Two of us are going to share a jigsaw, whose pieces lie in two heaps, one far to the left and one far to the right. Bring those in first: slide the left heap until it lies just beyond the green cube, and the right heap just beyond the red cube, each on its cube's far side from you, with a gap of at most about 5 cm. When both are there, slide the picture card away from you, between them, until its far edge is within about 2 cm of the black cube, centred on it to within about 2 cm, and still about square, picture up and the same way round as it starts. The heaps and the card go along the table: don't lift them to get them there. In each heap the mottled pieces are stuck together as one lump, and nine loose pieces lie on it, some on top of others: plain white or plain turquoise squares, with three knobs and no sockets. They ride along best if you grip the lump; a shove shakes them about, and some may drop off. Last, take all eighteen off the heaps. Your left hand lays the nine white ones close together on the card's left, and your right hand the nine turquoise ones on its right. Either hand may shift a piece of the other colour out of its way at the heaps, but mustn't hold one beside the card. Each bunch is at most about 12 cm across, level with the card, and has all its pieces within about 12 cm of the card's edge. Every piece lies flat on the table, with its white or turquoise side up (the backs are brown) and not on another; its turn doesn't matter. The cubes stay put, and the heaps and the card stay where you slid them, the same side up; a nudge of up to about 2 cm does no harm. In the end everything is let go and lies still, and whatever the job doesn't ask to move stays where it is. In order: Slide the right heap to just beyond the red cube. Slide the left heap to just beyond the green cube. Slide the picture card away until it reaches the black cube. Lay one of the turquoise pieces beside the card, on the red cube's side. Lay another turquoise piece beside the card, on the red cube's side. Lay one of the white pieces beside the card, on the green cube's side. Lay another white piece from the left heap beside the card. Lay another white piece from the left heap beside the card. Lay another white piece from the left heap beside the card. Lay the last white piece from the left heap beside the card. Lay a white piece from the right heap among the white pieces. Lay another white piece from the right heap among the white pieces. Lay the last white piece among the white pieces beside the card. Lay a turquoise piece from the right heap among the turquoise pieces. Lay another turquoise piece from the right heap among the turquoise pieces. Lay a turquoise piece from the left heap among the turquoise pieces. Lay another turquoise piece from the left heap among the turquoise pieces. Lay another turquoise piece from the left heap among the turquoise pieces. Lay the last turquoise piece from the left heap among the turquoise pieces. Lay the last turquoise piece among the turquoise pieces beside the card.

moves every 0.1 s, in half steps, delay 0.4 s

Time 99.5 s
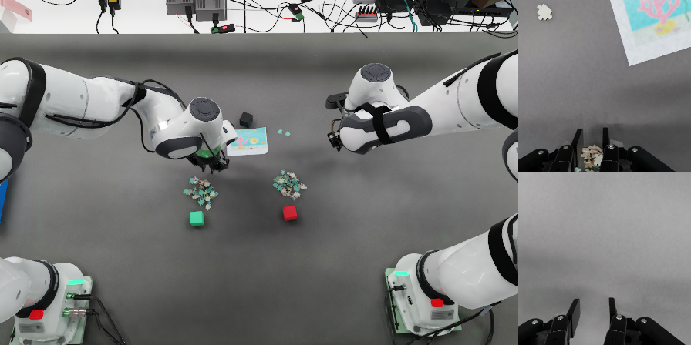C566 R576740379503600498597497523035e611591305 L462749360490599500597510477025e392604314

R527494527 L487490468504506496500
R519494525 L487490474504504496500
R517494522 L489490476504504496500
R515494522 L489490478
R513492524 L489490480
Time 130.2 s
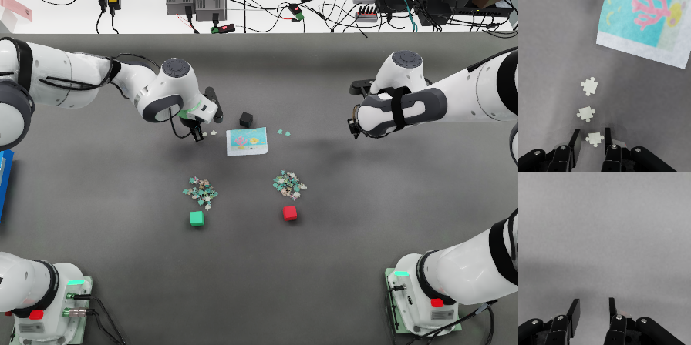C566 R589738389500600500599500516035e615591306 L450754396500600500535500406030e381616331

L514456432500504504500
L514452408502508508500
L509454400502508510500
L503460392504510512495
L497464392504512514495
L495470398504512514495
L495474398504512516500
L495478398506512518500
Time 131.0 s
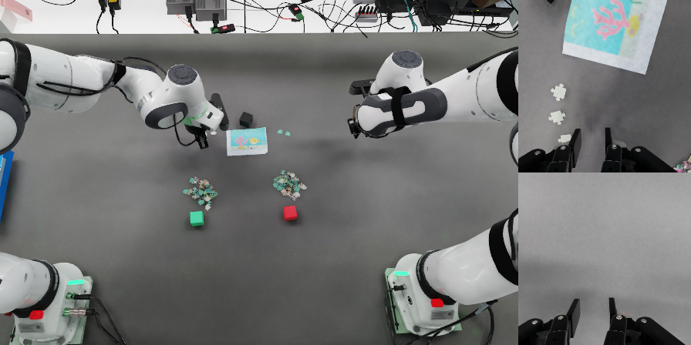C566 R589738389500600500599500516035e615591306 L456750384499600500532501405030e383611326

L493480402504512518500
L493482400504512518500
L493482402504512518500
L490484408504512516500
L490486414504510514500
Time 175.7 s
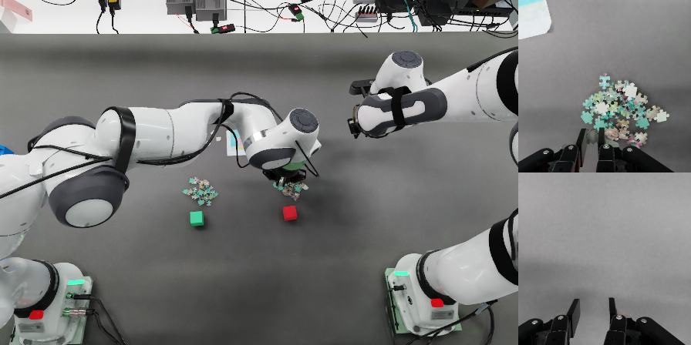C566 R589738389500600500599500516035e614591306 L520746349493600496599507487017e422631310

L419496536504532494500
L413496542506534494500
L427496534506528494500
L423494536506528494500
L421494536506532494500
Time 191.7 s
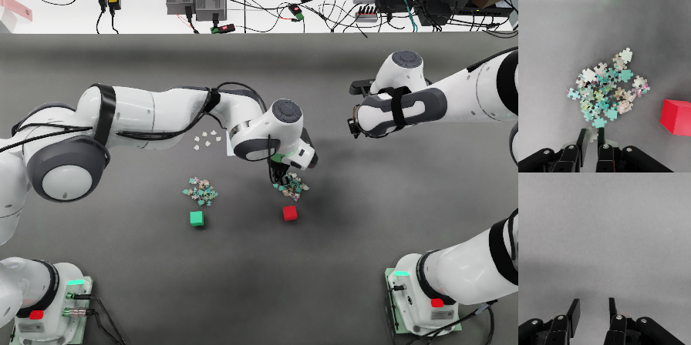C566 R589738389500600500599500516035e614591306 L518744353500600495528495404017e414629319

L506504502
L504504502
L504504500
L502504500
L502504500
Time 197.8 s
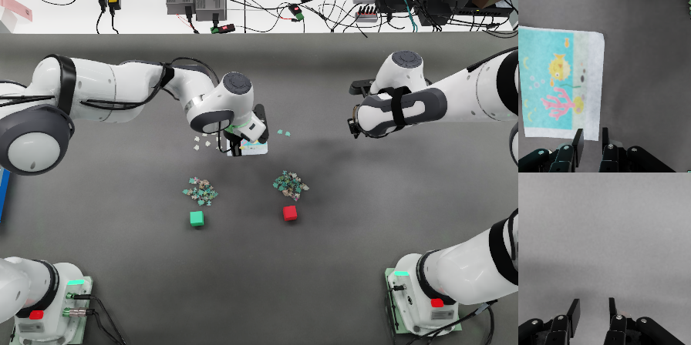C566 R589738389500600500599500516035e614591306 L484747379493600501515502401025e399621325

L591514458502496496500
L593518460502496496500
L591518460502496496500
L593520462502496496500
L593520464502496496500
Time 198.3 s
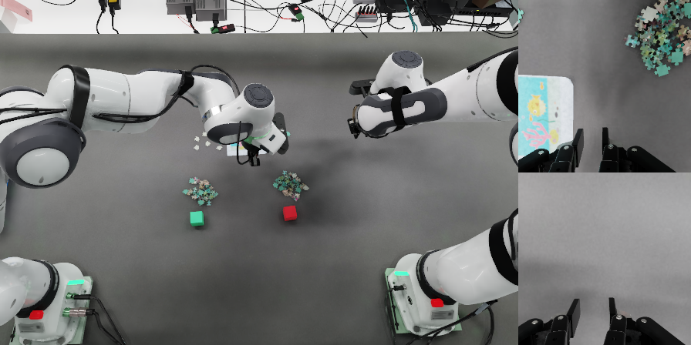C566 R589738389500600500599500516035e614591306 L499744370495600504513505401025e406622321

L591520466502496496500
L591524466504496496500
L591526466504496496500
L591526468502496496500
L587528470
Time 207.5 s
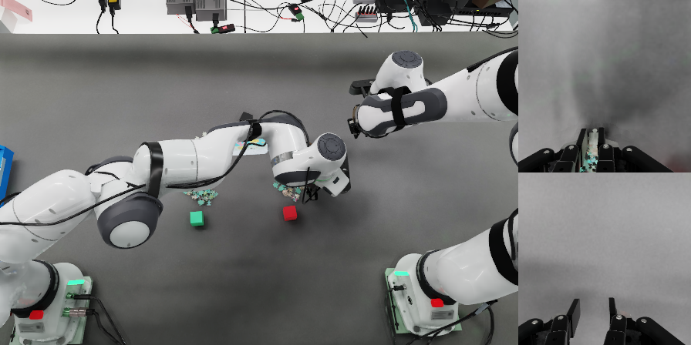C566 R589738389500600500599500516035e614591306 L545754349500600510503510401017e433659306

L494498498
L494498498
L494500498
L494500498
L494500498
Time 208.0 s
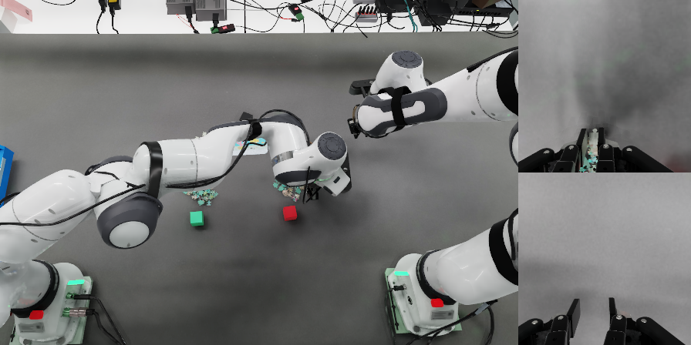C566 R589738389500600500599500516035e614591306 L545753349500599510503510401017e433659306

L494500498
L494500498
L494500500
hold
hold
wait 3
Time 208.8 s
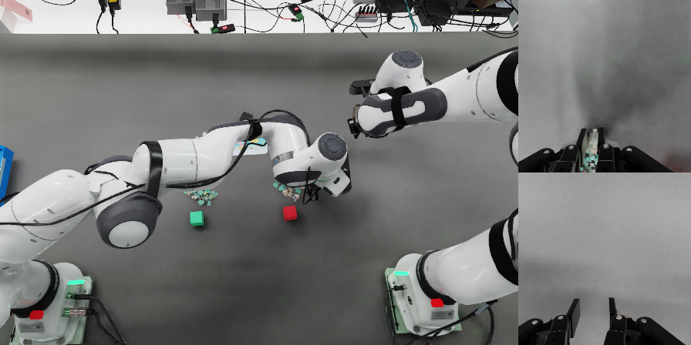C566 R589738389500600500599500516035e614591306 L545753349500600510502510401017e433658306

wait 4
L500490498
L498482498
L494470496
L490464496
L482460496
L474462495
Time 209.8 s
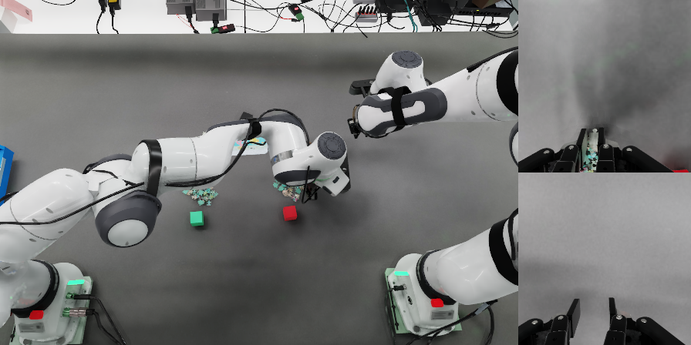C566 R589738389500600500599500516035e614591306 L544753349499600510502510401017e433656306

L478474495
L486486496
L496496496
L504502496
L508504496
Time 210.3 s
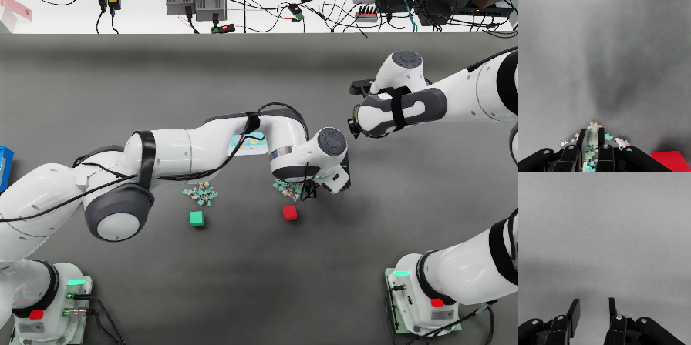C566 R589738389500600500599500516035e614591306 L542746349498599510502510401017e431650307

L508504498
L506500500
L504498502
L502498504
hold
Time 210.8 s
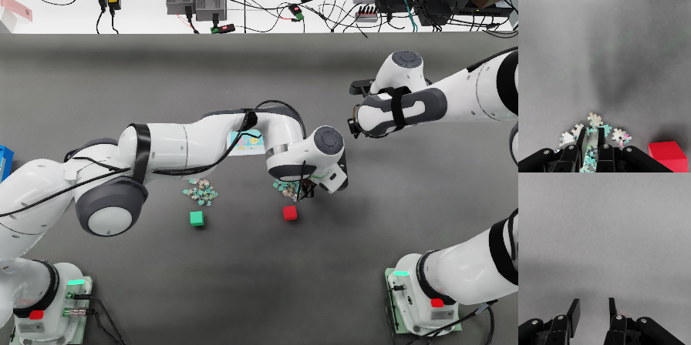C566 R589738389500600500599500516035e614591306 L540746348499600510502510400017e429646309

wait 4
L474500511500498500500
L445500523500494500500
L431500528500492500500
L411496532500486500500
L401494531498480500500
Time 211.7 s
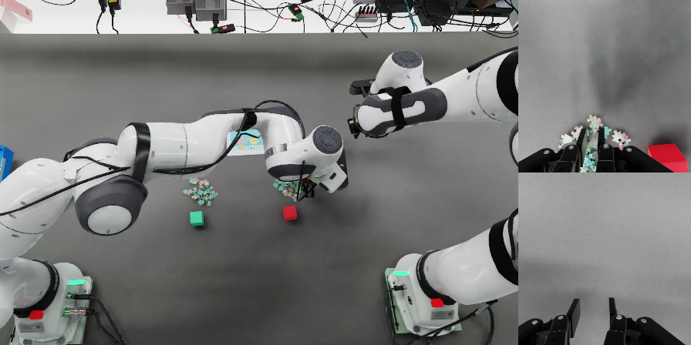C566 R589738389500600500599500516035e614591306 L540745348500600509503509400017e428644310

L395494527498474498500
L416494516498480500500
L416494512498476498500
L416494512498470498500
L420496512496468496500
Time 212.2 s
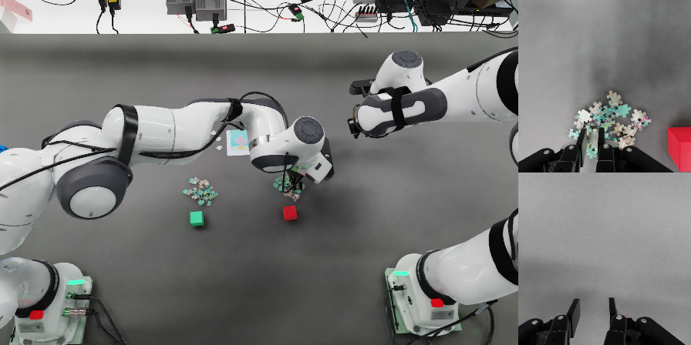C566 R589738389500600500599500516035e614591306 L528746356501600509513509401017e421636315

L411496522496466496500
L405494527496462496500
L417494526498466496500
L415494526498464496500
L415492526498462496500
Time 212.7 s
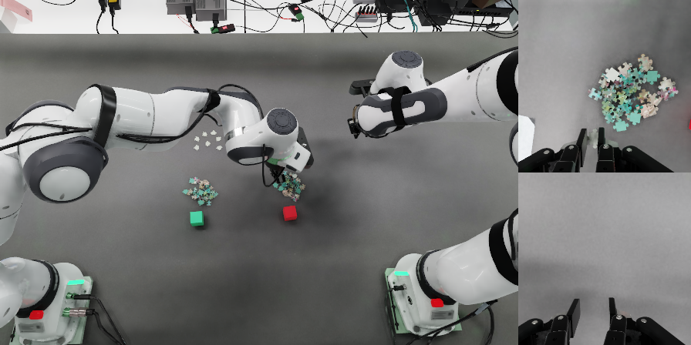C566 R589738389500600500599500516035e614591306 L515746359501600508529507405017e413627318

L425492522498466498500
L421492526498468498500
L419492528498466496500
L419492530498466496500
L415492532498468496500
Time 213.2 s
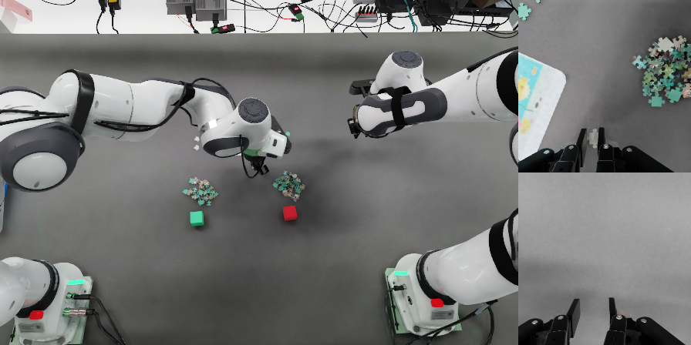C566 R589738389500600500599500516035e614591306 L499747365502600506551504414017e405619320

L411492534498470496500
L411492534498472496500
L433492524500478496500
L433492524500486498500
L431492526500492498500
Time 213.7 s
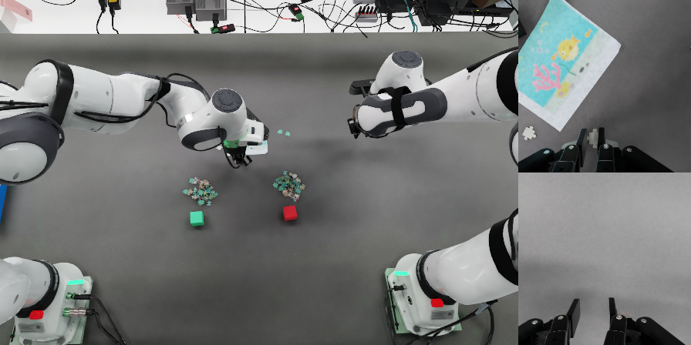C566 R589738389500600500599500516035e614591306 L482748372502600504569501428017e397613320

L423494532
L437492528
L435498530
L433504532
L449502525
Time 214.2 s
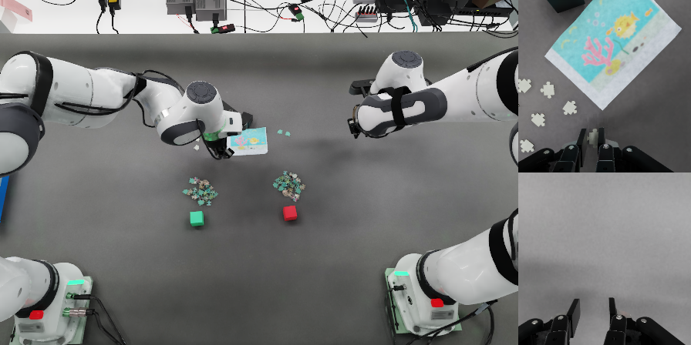C566 R589738389500600500599500516035e614591306 L468749377503600503577500436017e390609321

L469504519
L490502512
L504502506502506498500
L508504506502506498500
L508504508502506498500
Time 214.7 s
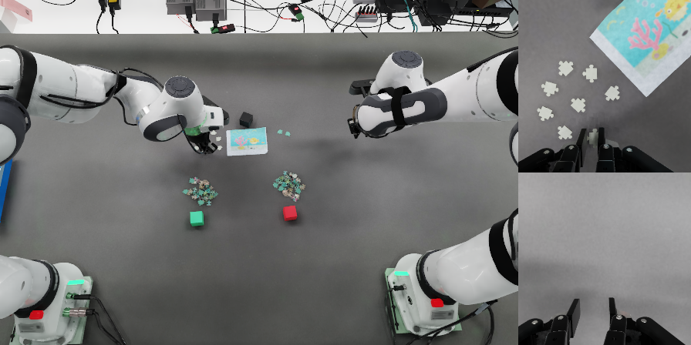C566 R589738389500600500599500516035e614591306 L456751381503600503578500437017e386608322

L508506510502506500500
L510506512502506500500
L510506512502506500500
L510508512502506500500
L510508512502506500500
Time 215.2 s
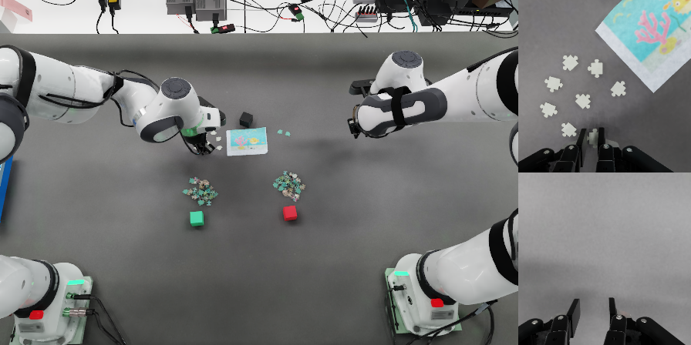C566 R589738389500600500599500516035e614591306 L455752380503600503578499437017e385608322

L510510512502506500500
L512510514502506498500
L512508514502506498500
L512508514502506498500
L512508514502506498509
L512508514502506498509
L512508512502504500508
L510508510
L510506508
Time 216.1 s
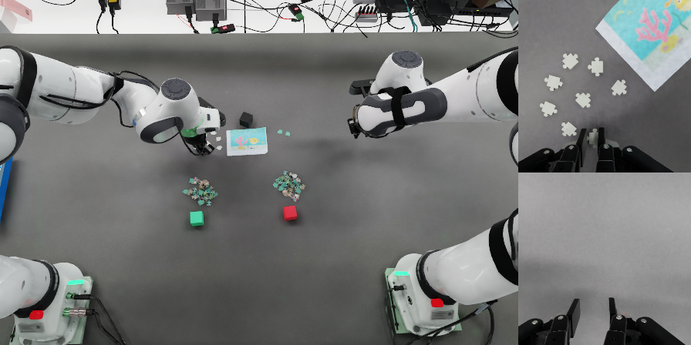C566 R589738389500600500599500516035e614591306 L455752380503600503577500437017e385608322

L510504508
L506502506
L502500504
hold
hold
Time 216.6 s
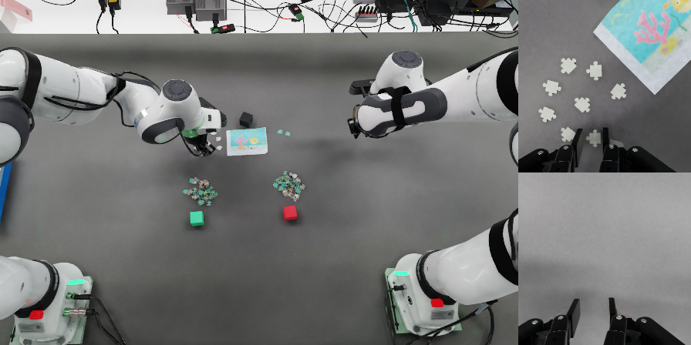C566 R589738389500600500599500516035e614591306 L456753381503600504576500435026e387609322

L520482491
L544464483
L571460474500490502500
L585460466500482502500
L591466462500474504500
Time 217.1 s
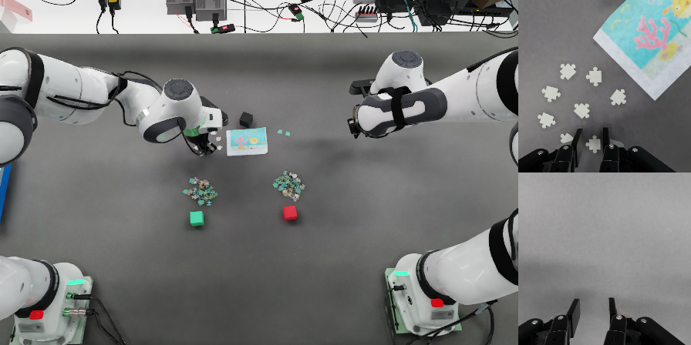C566 R589738389500600500599500516035e614591306 L456753382504600504576500435026e387610322

L565476472500478504500
L561484476500472504500
L563492482500466504500
L567496482500462504500
L581498478500460506500
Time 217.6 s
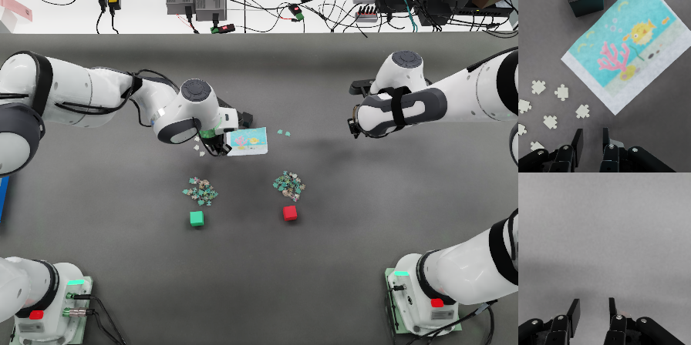C566 R589738389500600500599500516035e614591306 L470748378504600505579500439026e392610320

L589498476502456506500
L577498482502462504500
L579500482502460504500
L578500484502456504500
L566502490502460504500
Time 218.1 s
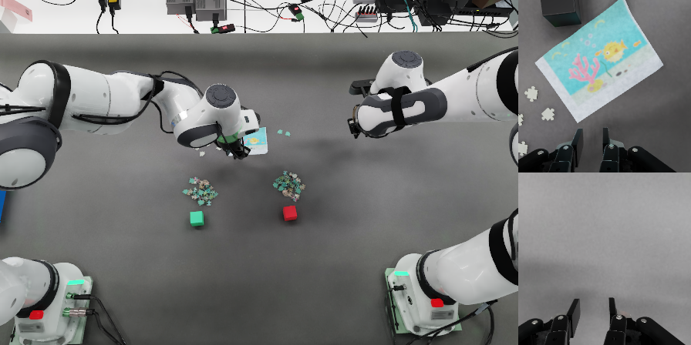C566 R589738389500600500599500516035e614591306 L485746373501600507590502456026e401613317

L574502488504460504500
L580502484504458502500
L572502486504462502500
L578504484504462502500
L582504484504460502500
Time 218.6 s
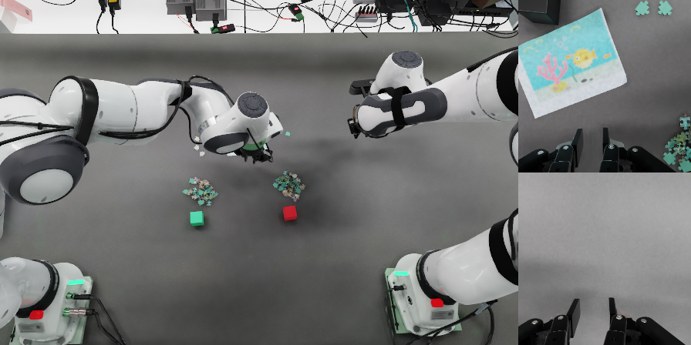C566 R589738389500600500599500516035e614591306 L500746369498600509597505476026e411619314

L586504486504460502500
L588508486504464502500
L584510488504470502500
L574510492504474502500
L562510496502478502500
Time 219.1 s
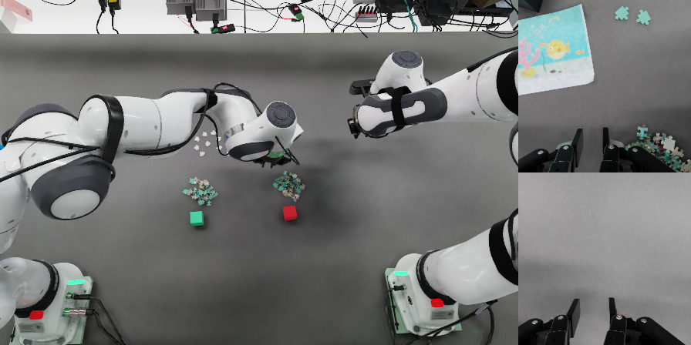C566 R589738389500600500599500516035e614591306 L513746365495599510600505494026e419626311

L550506499502480500500
L540506503502484500500
L530506505500486500500
L524504505500488500500
L522504505500490500500
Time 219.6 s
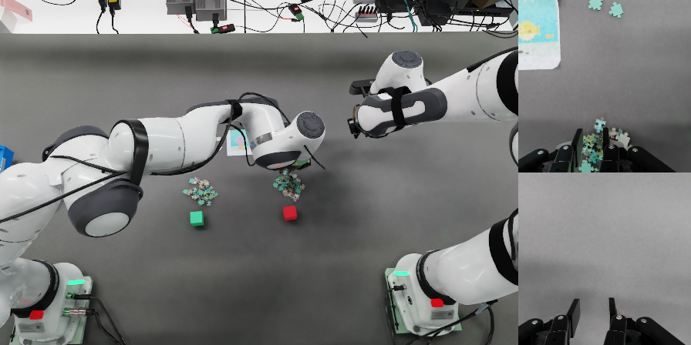C566 R589738389500600500599500516035e614591306 L527748361493599512600506508026e428640308

L520504503500490500500
L520502501500490502500
L518502500500492502500
L512500502502492500500
L508500504502492500500
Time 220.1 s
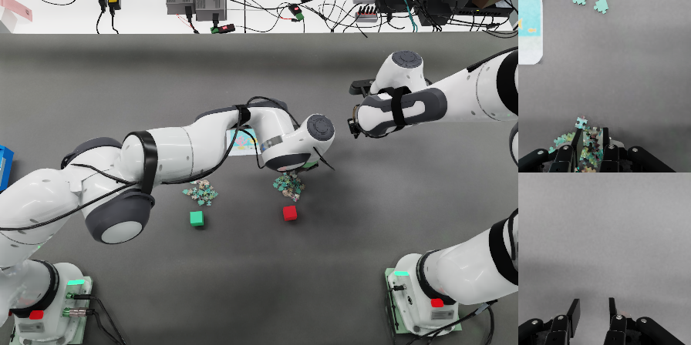C566 R589738389500600500599500516035e614591306 L532749360493599512599506510026e431648307

L500496506500492500500
L498494508500492500500
L498492506500492500500
L496494506500492502500
L496496504500492502500
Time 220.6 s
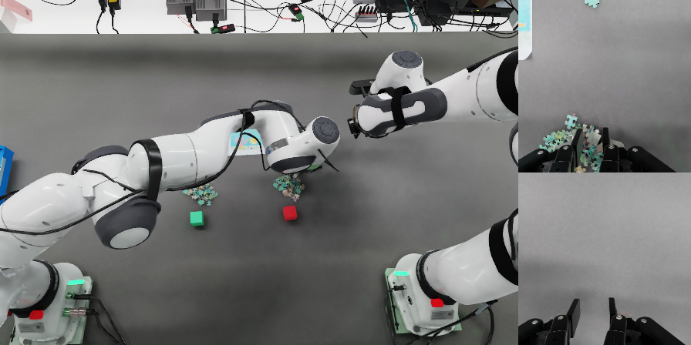C566 R589738389500600500599500516035e614591306 L535751360493599512599506510026e433653306

L498498502500494500500
hold
hold
hold
hold
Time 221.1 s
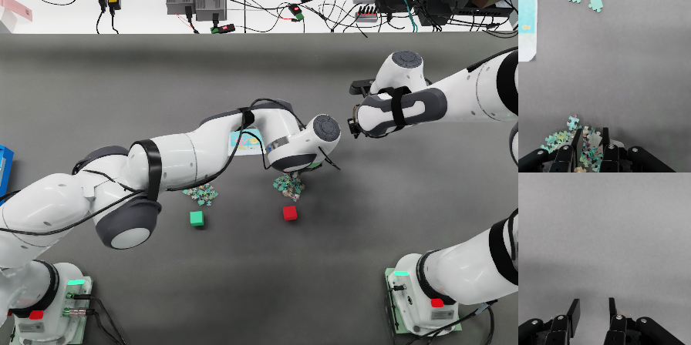C566 R589738389500600500599500516035e614591306 L534750360492599511599507512026e433654306

hold
L500506498500510500500
L500510496500520502500
L500514498500520502500
L498514500500518502500
L500512502502512500500
L500510504502510500500
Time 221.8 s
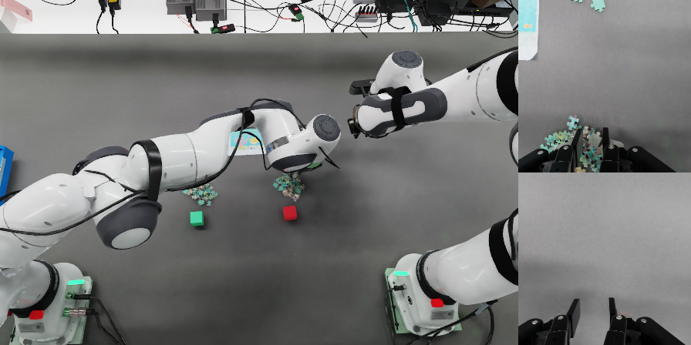C566 R589738389500600500599500516035e614591306 L534750360492599511599507513026e433654306

L500506506502510498500
L500506506502510500500
L500504506502510500500
L498504506502510500500
L498502506502508500500
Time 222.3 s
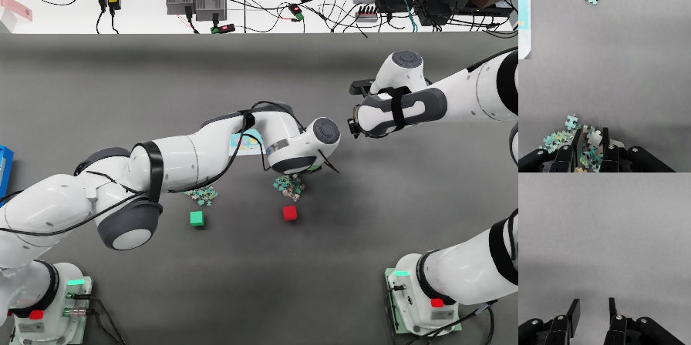C566 R589738389500600500599500516035e614591306 L534752359492599511599508509026e433655305

L500502506502508500500
L498502506502508500500
L498500506
L496500504
L496498504
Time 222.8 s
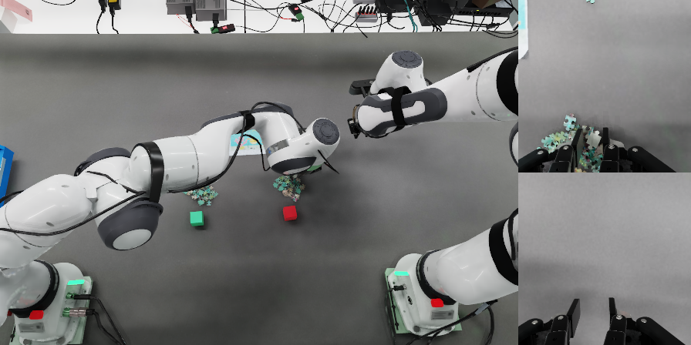C566 R589738389500600500599500516035e614591306 L535752359492599511599507507026e433655305

L496498502
L494498500
L496498500
L496498498
L496498498
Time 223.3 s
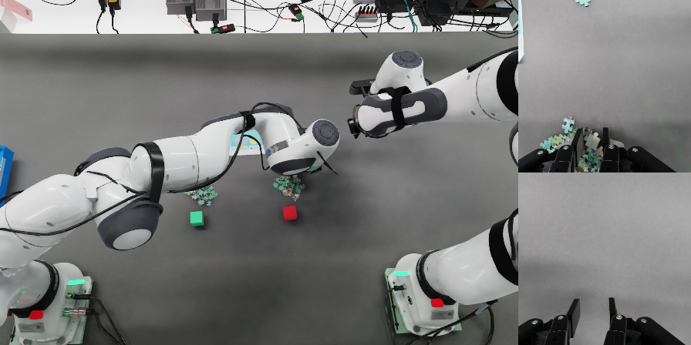C566 R589738389500600500599500516035e614591306 L535753360492599513600507505026e433655306

L496500496
L496500496
L498500496500498500491
L500500496500498500491
L500500498500498500493
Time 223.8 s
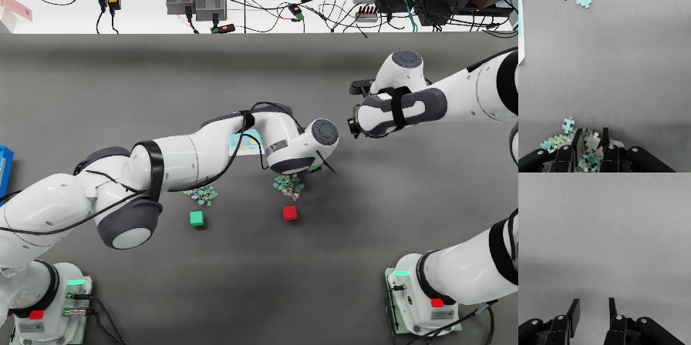C566 R589738389500600500599500516035e614591306 L534753361492599512600507504026e433654306

hold
hold
hold
hold
hold
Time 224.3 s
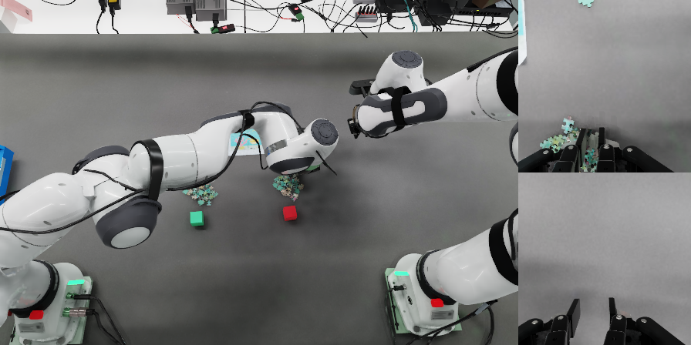C566 R589738389500600500599500516035e614591306 L534753360492599512600507504018e433654306

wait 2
L502492498
L504484498
L504466492
L504450486
L503442480
L499442472
L493456476
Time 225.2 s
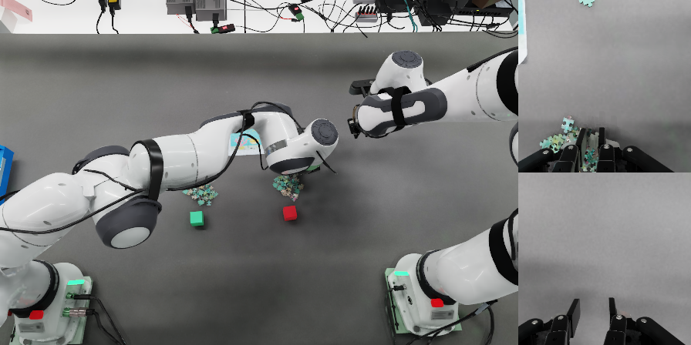C566 R589738389500600500599500516035e614591306 L534752360492599512600507505018e432653306

L488472482
L486484490
L486492496
L488492500
L490492500
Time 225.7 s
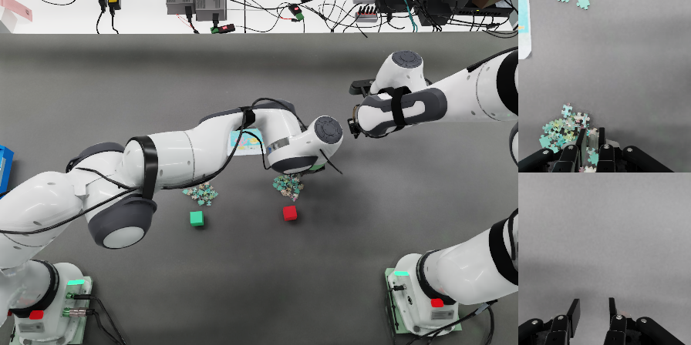C566 R589738389500600500599500516035e614591306 L536745357494599512600505505018e432648305

L492490502
L494490502
L496494502
hold
hold
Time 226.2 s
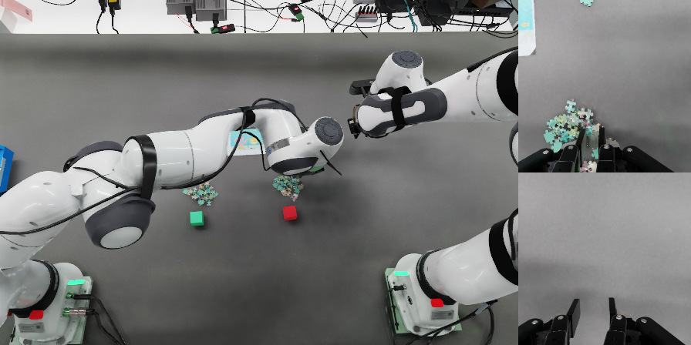C566 R589738389500600500599500516035e614591306 L535745356493599512600506505018e432647305

hold
hold
L504500498
L504500498
L504500500
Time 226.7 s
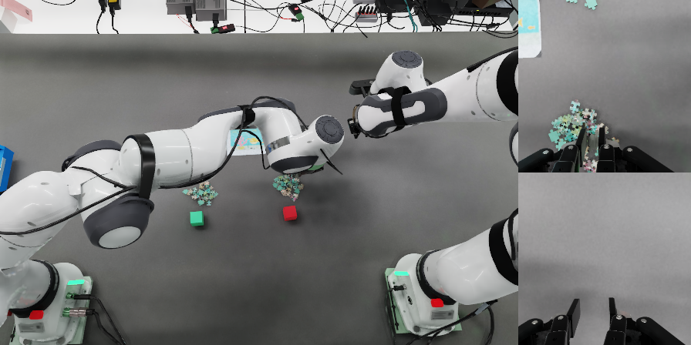C566 R589738389500600500599500516035e614591306 L534743356492599512600507505018e432646305

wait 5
L476500511
L447502521
L433502524500502498500
L413500528500504498500
L401498525502506496500
L393498525502508496500
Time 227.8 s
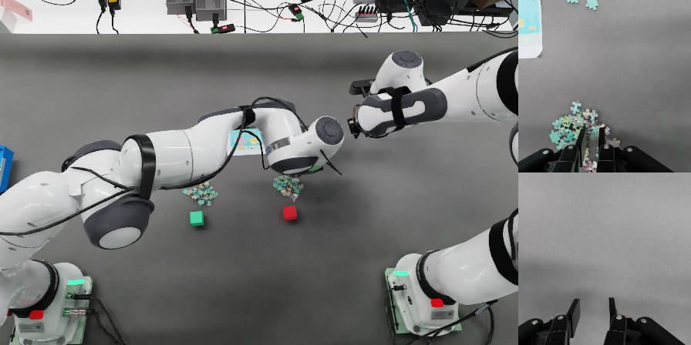C566 R589738389500600500599500516035e614591306 L534744357492599513600508505018e431644305

L410496514502510498500
L410496512504512498500
L410496514506514498500
L405500517506514496500
L422498512504514498500
